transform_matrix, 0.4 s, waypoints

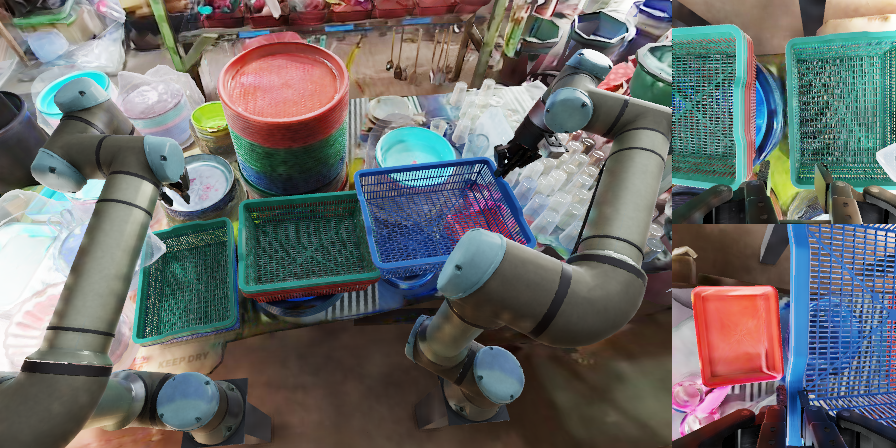R 461 -456 999, -1 23 -97, -7 97 23, 11. L 422 373 1029, 3 -16 -99, -7 98 -16, 40. Camera -148 14 1702, 57 -3 -82, -7 -100 -2
right matrix: -0.998 -0.069 -0.010 0.461 -0.070 0.970 0.232 -0.456 -0.006 0.232 -0.973 0.999; gripper: 0.011
left matrix: -0.997 -0.068 0.030 0.422 -0.072 0.984 -0.163 0.373 -0.019 -0.165 -0.986 1.029; gripper: 0.040

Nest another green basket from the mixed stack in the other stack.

right matrix: -0.998 -0.069 -0.013 0.451 -0.070 0.972 0.224 -0.559 -0.003 0.224 -0.974 1.000; gripper: 0.000
left matrix: -0.997 -0.067 0.029 0.451 -0.071 0.984 -0.160 0.296 -0.018 -0.162 -0.987 1.035
